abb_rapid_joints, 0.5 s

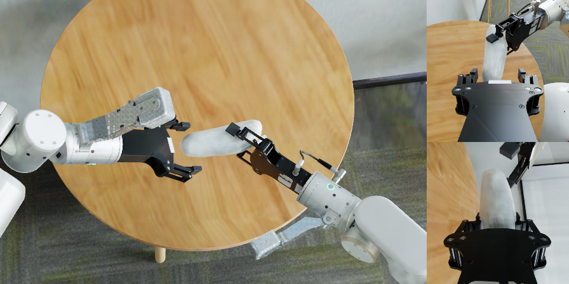R joints 24 29 -49 -74 -56 -17 -18, 519 -23 122, 65 76 -4, 8 -2 100, 42. L joints -53 38 62 -72 -31 15 -55, 502 59 146, 13 -76 -64, -98 -18 1, 68. Camera 178 40 1056, 34 -3 -94, -8 -100 0
T_ROB_R: MoveAbsJ [24.0,28.7,-49.1,-73.5,-56.2,-17.1,-17.8], vmax, fine, tool0;
T_ROB_R: g_MoveTo 42.3;
T_ROB_L: MoveAbsJ [-53.0,38.4,61.8,-71.9,-31.0,15.4,-54.8], vmax, fine, tool0;
T_ROB_L: g_MoveTo 68.3;

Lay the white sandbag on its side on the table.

T_ROB_R: MoveAbsJ [17.9,29.4,-42.8,-81.2,-38.6,-9.6,-3.2], vmax, fine, tool0;
T_ROB_R: g_MoveTo 23.3;
T_ROB_L: MoveAbsJ [-47.4,49.0,60.7,-84.4,-23.7,1.1,-44.9], vmax, fine, tool0;
T_ROB_L: g_MoveTo 69.5;
